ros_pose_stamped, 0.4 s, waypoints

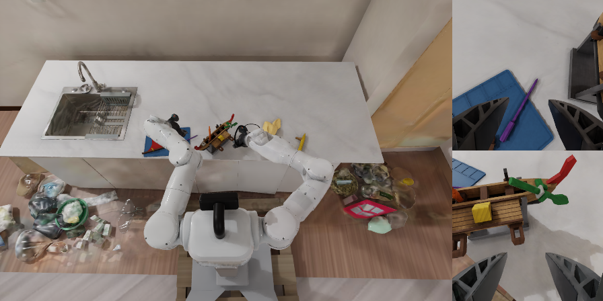R 559 -89 134, 51 36 -78, 56 -83 -1, 44. L 621 230 141, 44 -36 -82, -57 -82 6, 45. Camera -182 -29 1351, 48 1 -88, -2 -100 -2
right_pose: {position: {x: 0.5592, y: -0.0888, z: 0.1344}, orientation: {x: -0.904, y: -0.273, z: -0.313, w: 0.102}}
right_gripper: {position: 0.0440}
left_pose: {position: {x: 0.6207, y: 0.2300, z: 0.1405}, orientation: {x: 0.914, y: -0.274, z: 0.275, w: 0.115}}
left_gripper: {position: 0.0454}

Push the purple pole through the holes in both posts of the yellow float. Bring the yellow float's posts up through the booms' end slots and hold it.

right_pose: {position: {x: 0.5563, y: -0.2336, z: 0.1036}, orientation: {x: -0.959, y: -0.096, z: -0.264, w: 0.033}}
right_gripper: {position: 0.0451}
left_pose: {position: {x: 0.6174, y: 0.2826, z: 0.1328}, orientation: {x: 0.962, y: -0.081, z: 0.259, w: 0.005}}
left_gripper: {position: 0.0443}
